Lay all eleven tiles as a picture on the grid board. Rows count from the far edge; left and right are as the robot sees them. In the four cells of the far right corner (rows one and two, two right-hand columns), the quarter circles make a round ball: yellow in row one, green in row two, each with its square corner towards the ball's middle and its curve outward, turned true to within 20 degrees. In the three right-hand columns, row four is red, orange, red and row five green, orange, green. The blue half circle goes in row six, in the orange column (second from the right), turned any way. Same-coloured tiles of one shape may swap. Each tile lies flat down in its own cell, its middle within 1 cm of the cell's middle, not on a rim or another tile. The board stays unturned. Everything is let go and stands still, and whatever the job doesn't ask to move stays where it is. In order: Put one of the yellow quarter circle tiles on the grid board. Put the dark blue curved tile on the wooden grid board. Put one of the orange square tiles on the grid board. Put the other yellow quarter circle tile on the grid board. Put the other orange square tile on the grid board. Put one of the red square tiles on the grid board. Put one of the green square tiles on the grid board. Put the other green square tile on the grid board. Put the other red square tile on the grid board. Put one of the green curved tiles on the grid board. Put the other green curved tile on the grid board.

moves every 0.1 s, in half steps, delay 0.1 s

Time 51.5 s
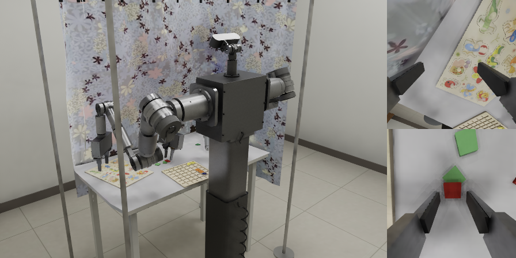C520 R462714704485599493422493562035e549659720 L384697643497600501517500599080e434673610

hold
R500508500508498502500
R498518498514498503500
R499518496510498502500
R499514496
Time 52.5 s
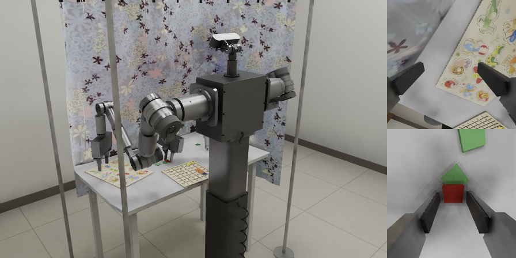C520 R461717704484599499421487561035e550661718 L384697643497600501517500599080e434673610

hold
hold
hold
hold
R500500500500500500479
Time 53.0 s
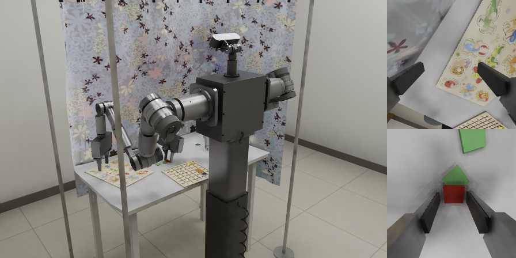C520 R461717703484599499421488560035e550661717 L384697643497600501517500599080e434673610

R500500500500500500479
R500500502500500500491
R500500500500500500492
R500500500500500500492
R500478500
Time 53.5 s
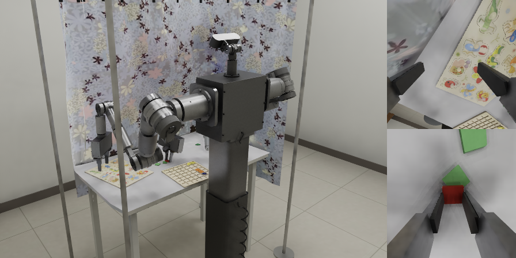C520 R461717703484599499421488560023e550661717 L384697643497600501517500599080e434673610

R500456500
R507440495
R518434491
R511460496
R500488500
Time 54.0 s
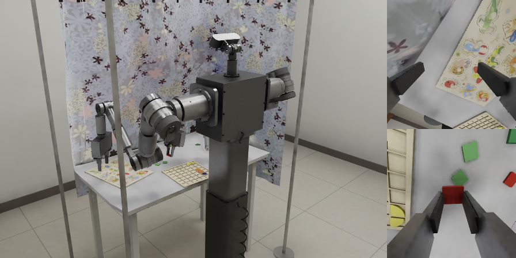C520 R464707701484599498421489560023e548659718 L384697643497600501517500599080e434673610

hold
hold
R511504494498504498490e504506499
R544514476500510492490e514520493
R583526453501514486490e525536485
R614534437502518480490e537548479
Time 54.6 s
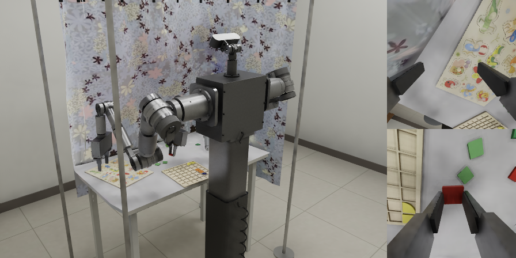C520 R470706698488599499424491565023e550661718 L384697643497600501517500599080e434673610

R634534431504520478490e542552474
R638530432506520479490e545552470
R628524440508518481490e543546470
R605514454507514487490e536536474
R565508472504508493490e524524484
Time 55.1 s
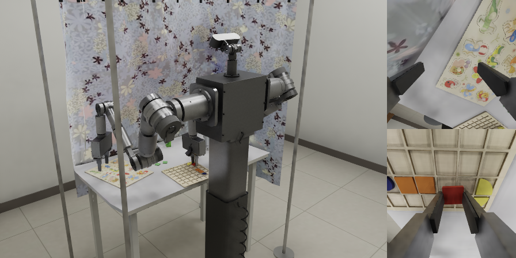C520 R503713682506600505438500578023e559673712 L384697643497600501517500599080e434673610

R527504489e509510494
R507502497
hold
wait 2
R507506495
R516512493
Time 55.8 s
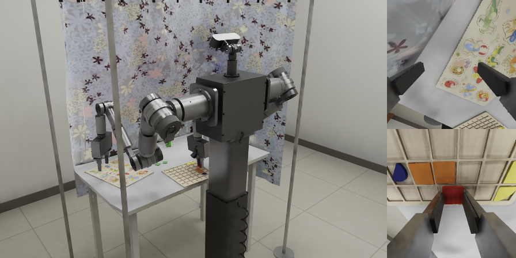C520 R509714680509599506440501580023e562676710 L384697643497600501517500599080e434673610

R513510494
R509506498
Re500496510
Re498494512
hold
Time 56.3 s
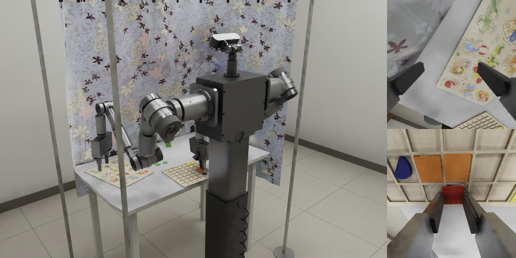C520 R512716678510599505440501580023e564677710 L384697643497600501517500599080e434673610

hold
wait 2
R489492506
R478484510
R486488507
R498496502
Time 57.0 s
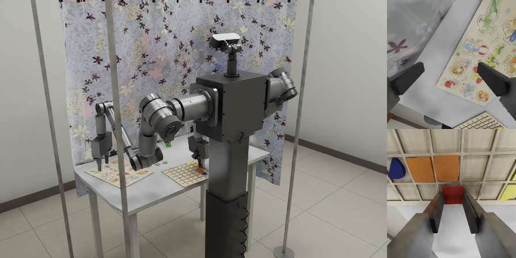C520 R510715680510599506440501580023e563675712 L384697643497600501517500599080e434673610

R507504497
R511508496e506500511
R509506498e504498513
R505504503
hold
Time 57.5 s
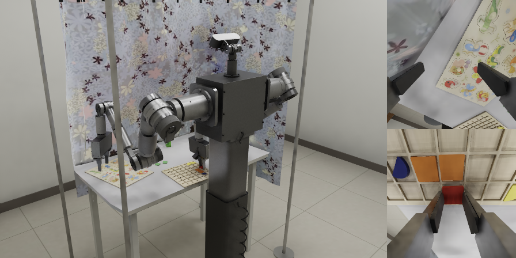C520 R511715679510599506439501580023e563675713 L384697643497600501517500599080e434673610

hold
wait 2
R492494500
R483490503
R489494502
hold
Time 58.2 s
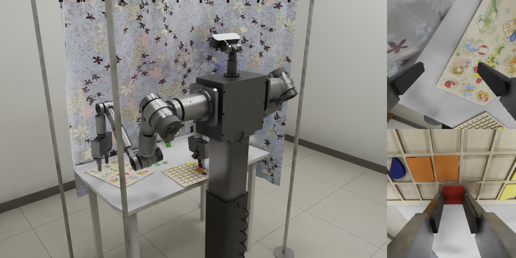C520 R510715680510599506440501580023e562674713 L384697643497600501517500599080e434673610

R506504499
R511508496
R509506496
R507504497
Re500496510
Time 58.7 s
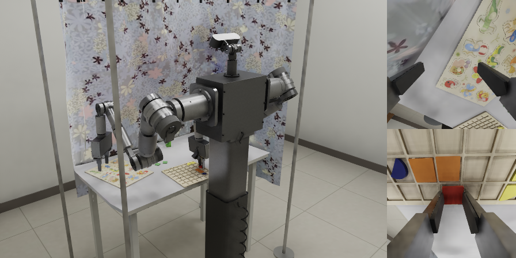C520 R511715680509599506440501580023e563675713 L384697643497600501517500599080e434673610

Re498494510
hold
hold
hold
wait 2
R498500500500500500514
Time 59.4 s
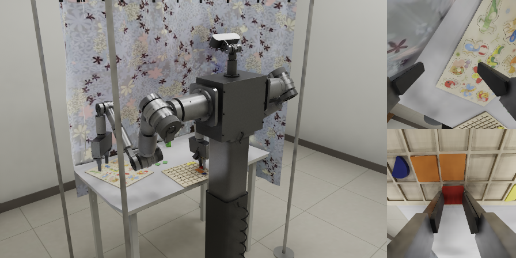C520 R511716679510599506440501580023e563674714 L384697643497600501517500599080e434673610

R498498500500500500512
R495488503
R491480504
R465474513501508504500
R441470521501516506500
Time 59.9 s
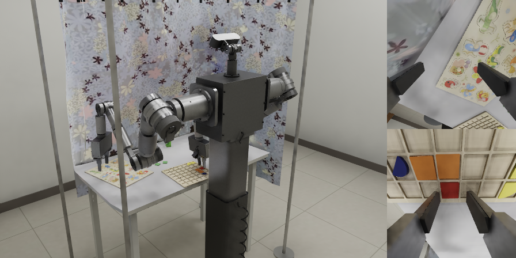C520 R510713680509599506440501580035e561673715 L384697643497600501517500599080e434673610

R414470532498524510500
R394474540498530512500
R389482543498532512500
R390486541498532512500
R390494541496532511500
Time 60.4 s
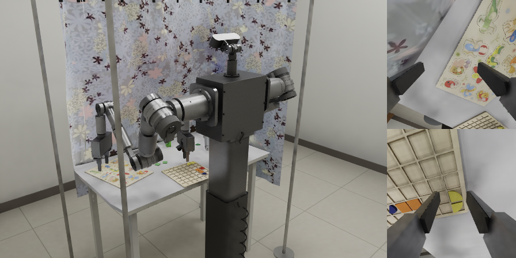C520 R485708690501600503462497593035e551664715 L384697643497600501517500599080e434673610

R390498541496532511500
R406504534494532509500
R422510525494532509500
R450520515496524507500
R473528505497516505500
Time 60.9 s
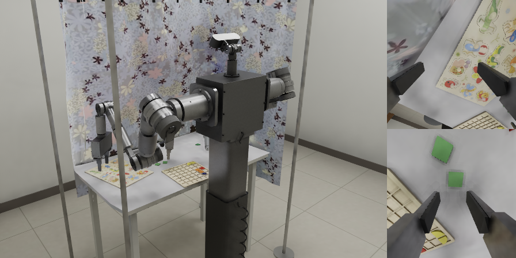C520 R461710699492600500491499600035e543656712 L384697643497600501517500599080e434673610

R488526500497508504500
R496520497
R500512500
R500506500
Re498502487
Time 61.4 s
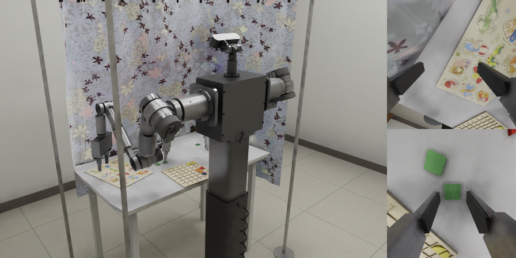C520 R457714700489599500497500600035e543656711 L384697643497600501517500599080e434673610

Re498502487
R499502494
hold
hold
hold
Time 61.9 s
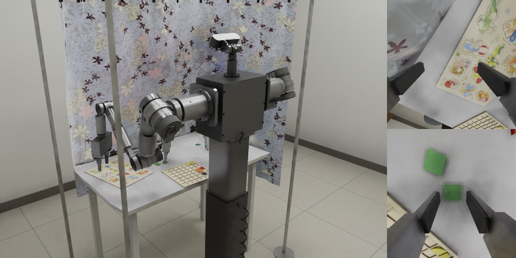C520 R457714700489599499497500600035e543657710 L384697643497600501517500599080e434673610

hold
R498508500
R496516499
R496518499
R498516500
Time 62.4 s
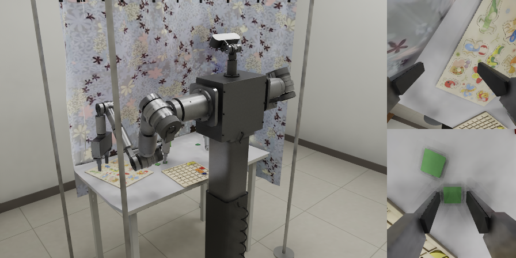C520 R457716700489599500497500600035e543657709 L384697643497600501517500599080e434673610

R498508498
R500504498
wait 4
R500502502
hold
hold
R500502500
hold
hold
hold
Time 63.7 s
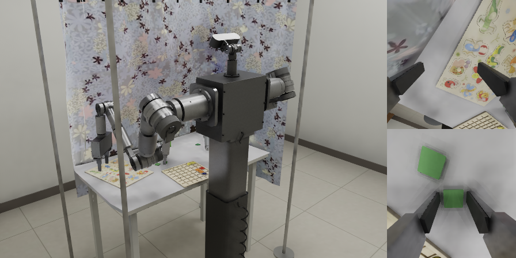C520 R456718700489599499497500600035e543657709 L384697643497600501517500599080e434673610

hold
R500500500500500500479
R500500500500500500479
R500500500500500500491
R500500500500500500492
R500500500500500500491
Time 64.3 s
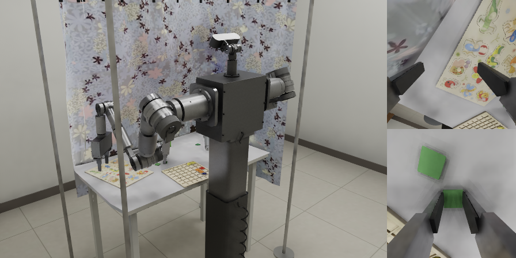C520 R456718700489599499497500600023e543657709 L384697643497600501517500599080e434673610

R500482500
R502464498
R509452494
R518448491
R511468494
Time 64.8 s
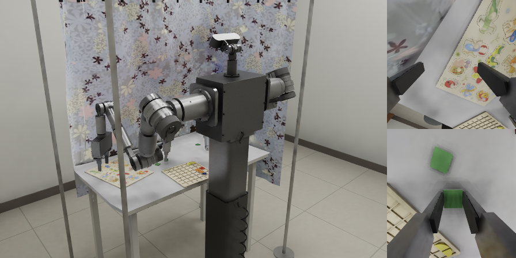C520 R459712698490599499496500600023e542657709 L384697643497600501517500599080e434673610

R502490500
R500500502
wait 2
R503500496e502500500
R516500489500494500490e511512504
R534502480500484502490e525528507
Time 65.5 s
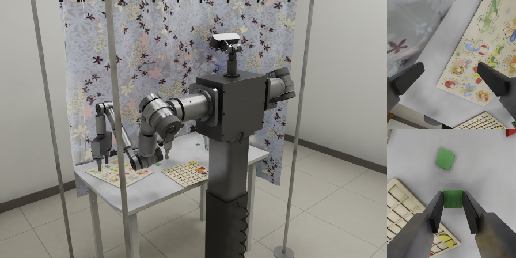C520 R460708697489599499496500600023e544658710 L384697643497600501517500599080e434673610

R555508470500478502490e541542510
R577512460498472502490e553550512
R595514452500468500490e561556512
R611518446500466500490e567558509
R620520440500462500490e574558507
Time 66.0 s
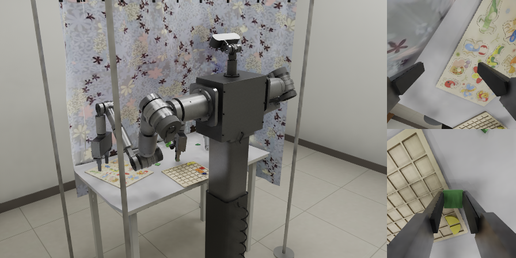C520 R478709687488599496472500596023e555668713 L384697643497600501517500599080e434673610

R627520444500462498490e575554503
R623518447500466498490e569546500
R609516454500470498490e561538500
R586512466500476498490e549528500
R553508480500486500490e531516498
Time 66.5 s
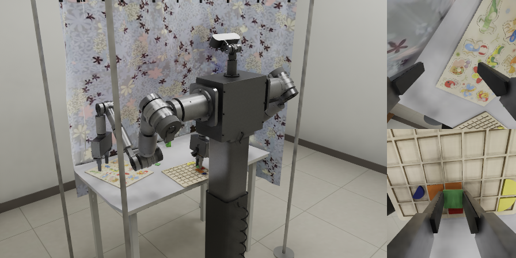C520 R508713673490599493443500582023e571679714 L384697643497600501517500599080e434673610

R522504492e513508498
R507502497
hold
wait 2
R505508503
R511516506
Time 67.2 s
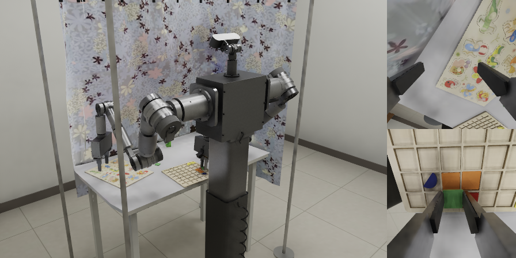C520 R513714672491599493440500580023e575682714 L384697643497600501517500599080e434673610

R511514506
R507508504
R504504501
hold
hold
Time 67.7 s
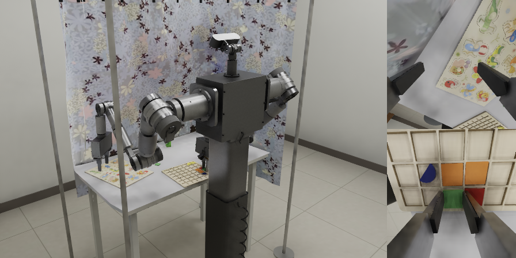C520 R515716672491599493440501580023e577683714 L384697643497600501517500599080e434673610

hold
R493492495
R488484489
R491490492
R496498497
R504504503
R507508505
R505506505
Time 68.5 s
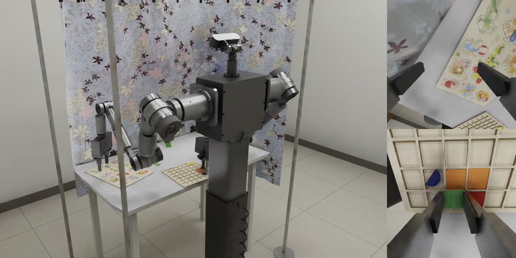C520 R514715671491599492439501580023e576682713 L384697643497600501517500599080e434673610

R503504505
hold
hold
hold
hold
R500500500500500500514
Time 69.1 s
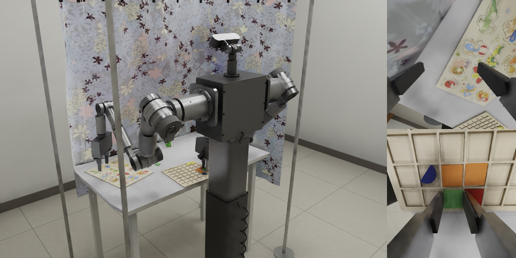C520 R514716672491599493440500580023e577682714 L384697643497600501517500599080e434673610

R500500500500500500512
R495490503
R489480504
R463474513502512502500
R441470521503524505500
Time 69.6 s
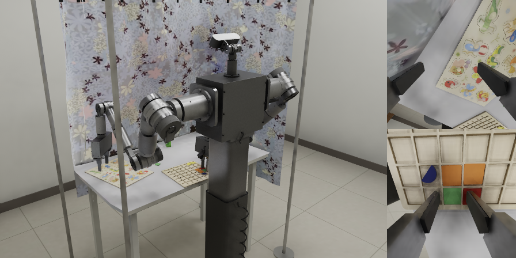C520 R513714673491599493441501581035e575681714 L384697643497600501517500599080e434673610

R413472530504536509500
R391474535504542511500
R382478538502544513500
R378482539502544513500
R380488539500544512500e445460497
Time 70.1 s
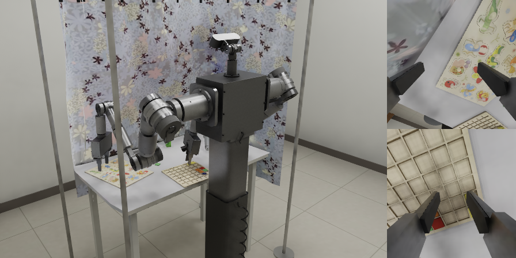C520 R488708683482598501474494596035e562675711 L384697643497600501517500599080e434673610

R380490539499542514500e448458496
R384496542499542516500
R387500535497544516500
R405506526497542516500
R421508519495540517500
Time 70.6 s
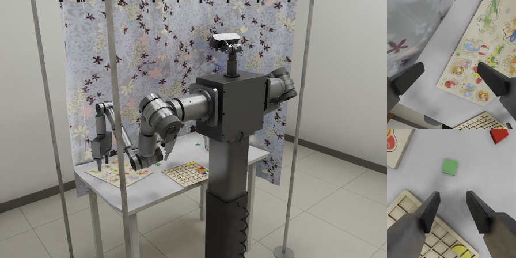C520 R457708693470595510516495599035e551667707 L384697643497600501517500599080e434673610

R449520508495532513500
R470526498496524509500e496498491
R485524493497512504500e498498502
R494520499
R496510499
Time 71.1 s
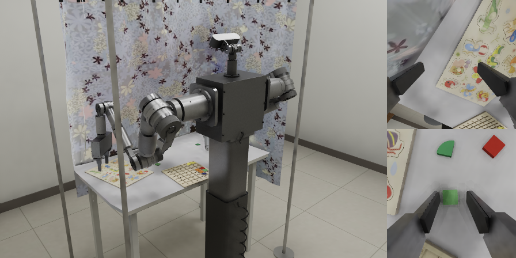C520 R446713695464592514538501592035e548665703 L384697643497600501517500599080e434673610

R498506500
hold
hold
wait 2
R496508499
R494514499
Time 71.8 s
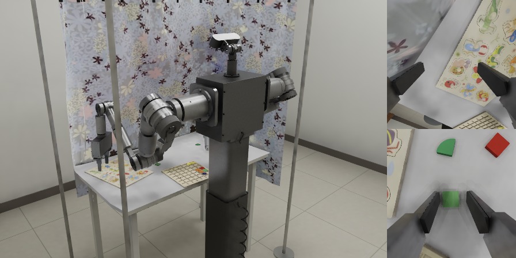C520 R446714695464592514538501592035e548665703 L384697643497600501517500599080e434673610

R495516497
R496514497
R498508498
R500504500
Re498496512
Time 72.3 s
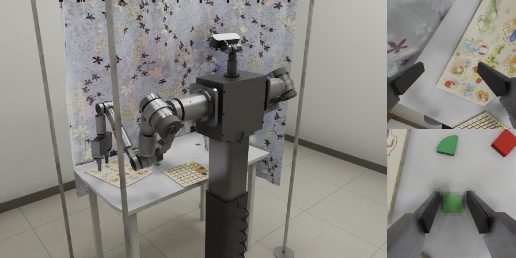C520 R444716695464592514539501592035e547665702 L384697643497600501517500599080e434673610

Re498496512
R499500504
hold
hold
hold
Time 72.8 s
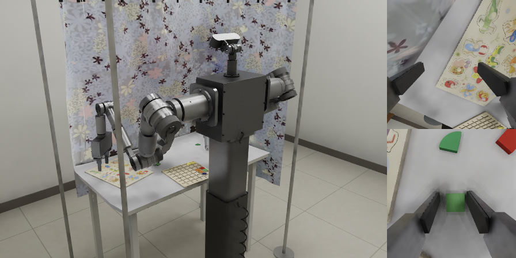C520 R445717694464592514538501593035e547665703 L384697643497600501517500599080e434673610

R500500500500500500482
R500500500500500500482
R500500500500500500493
R500500500500500500494
R500500500500500500494
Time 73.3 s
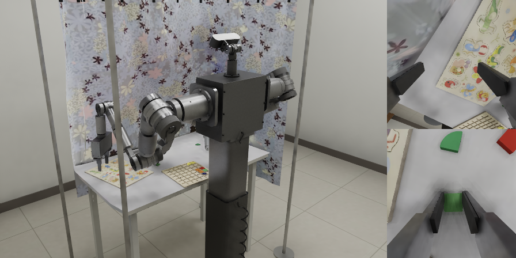C520 R445717693464592514538501593023e547664703 L384697643497600501517500599080e434673610

R500500500500500500504
R500478500
R500454500
R507440493
R516434489
R512460492
R500486498
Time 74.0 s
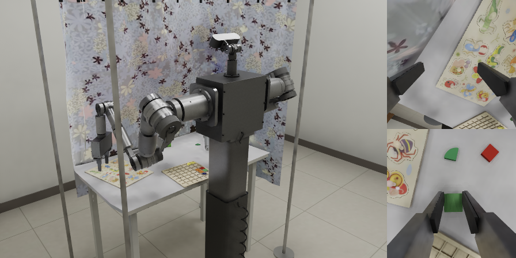C520 R447706692464592514538500593023e546663705 L384697643497600501517500599080e434673610

hold
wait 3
R505502497500496500500e505504503
R519506485500484500500e518516510
R542514474498470498500e535532517
R567522460498456498500e553544523
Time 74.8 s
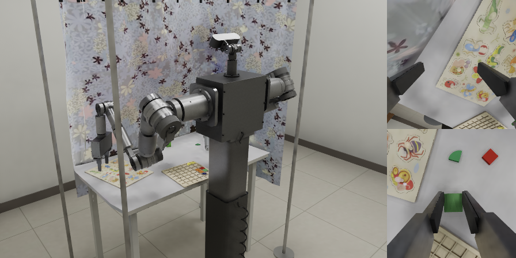C520 R449704690462592511530501596023e548664706 L384697643497600501517500599080e434673610

R590526448498446498500e568554528
R610530440498440498500e580556526
R625530433500436500500e587556523
R636528429500436500500e592552520
R638524432500440500500e587544515
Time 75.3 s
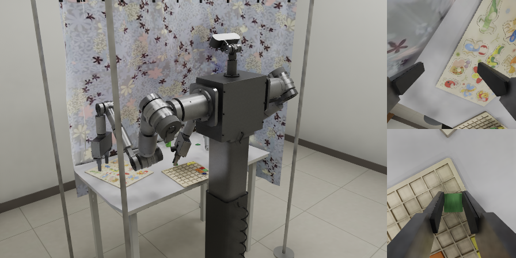C520 R475709674463592489474501597023e566677712 L384697643497600501517500599080e434673610

R624520439500448500500e577536511
R601516453500460500500e560526506
R563510472500476500500e538516503
R526504491500490500500e516506501
R506502499
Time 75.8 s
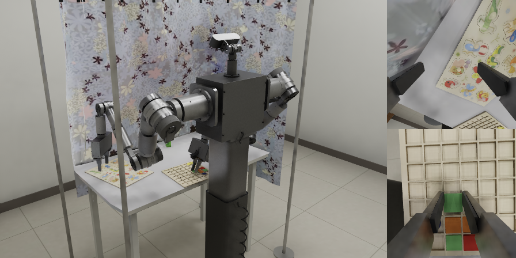C520 R500713661468592477441500581023e581684715 L384697643497600501517500599080e434673610

hold
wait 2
R502504502
R503506505
R505506505
R505506505
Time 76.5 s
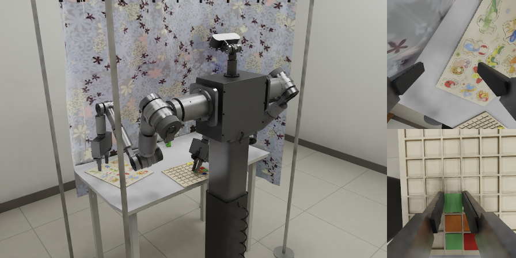C520 R501714662469592477441500581023e582684715 L384697643497600501517500599080e434673610

R503506505
R504504503
R504502501
hold
hold
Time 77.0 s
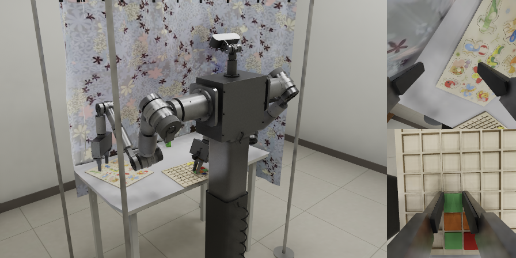C520 R501715663469592477441500580023e584685716 L384697643497600501517500599080e434673610

hold
hold
hold
R500500498
R500500498
R502500498
hold
hold
hold
hold
R500500502
R499502504
R500502502
R500502502
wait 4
R495492495
R488484489
R491490492
R498498498
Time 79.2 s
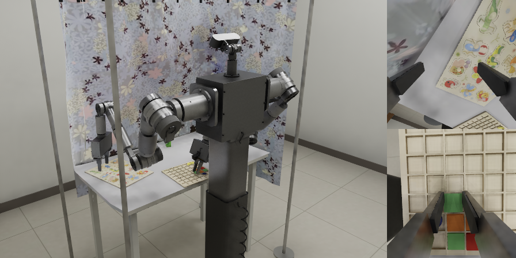C520 R501714661469592476440500580023e583685715 L384697643497600501517500599080e434673610

R504504503
R507508505
R507506505
R503504505
hold
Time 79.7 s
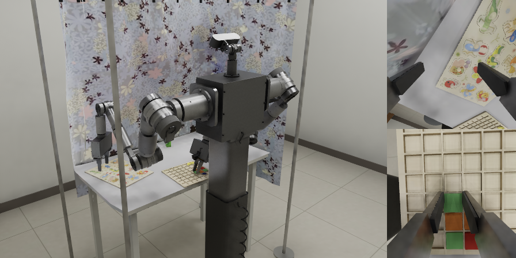C520 R501714663469592477441500580023e583685716 L384697643497600501517500599080e434673610

hold
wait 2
R500500500500500500514
R500500500500500500512
R495490505
R490482508
